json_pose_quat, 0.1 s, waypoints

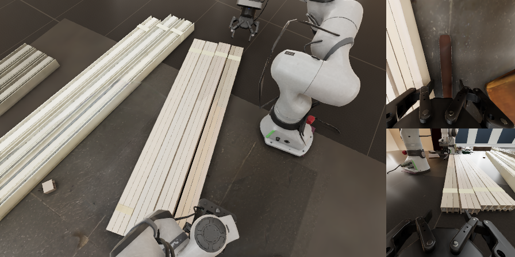R 387 -798 63, -24 79 -57, 96 29 0, 88. L 24 97 22, 1 0 -100, -99 -12 -1, 70. Camera 39 135 886, 27 -38 -88, -82 -57 0
{"right": {"position": [0.387, -0.798, 0.063], "rotation": [0.372, -0.526, -0.712, -0.278], "gripper": 0.088}, "left": {"position": [0.024, 0.097, 0.022], "rotation": [0.001, -0.748, 0.664, -0.003], "gripper": 0.070}}

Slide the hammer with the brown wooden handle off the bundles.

{"right": {"rotation": [0.371, -0.528, -0.713, -0.275]}, "left": {"position": [0.023, 0.094, 0.016], "rotation": [0.002, -0.761, 0.649, -0.001], "gripper": 0.030}}
